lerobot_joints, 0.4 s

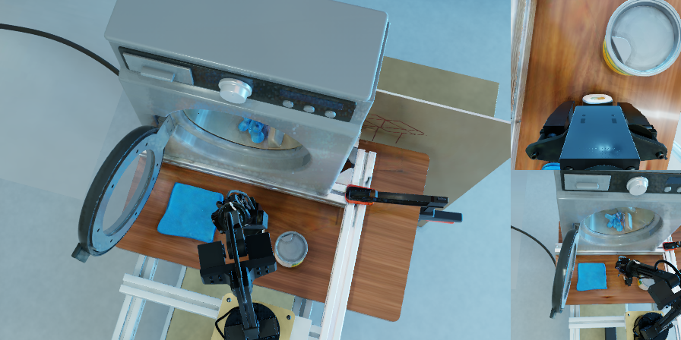R joints 26 15 49 -23 34 125, 204 53 23, 4 -24 -97, -98 -19 1, 49. Camera -37 -21 1227, 29 8 -95, 27 -96 0
{"j1.pos": 26.4, "j2.pos": 14.8, "j3.pos": 49.0, "j4.pos": -22.9, "j5.pos": 33.8, "j6.pos": 124.8, "grip.pos": 98}

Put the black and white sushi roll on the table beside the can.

{"j1.pos": 28.2, "j2.pos": 3.2, "j3.pos": 47.3, "j4.pos": -18.0, "j5.pos": 46.9, "j6.pos": 116.3, "grip.pos": 100}
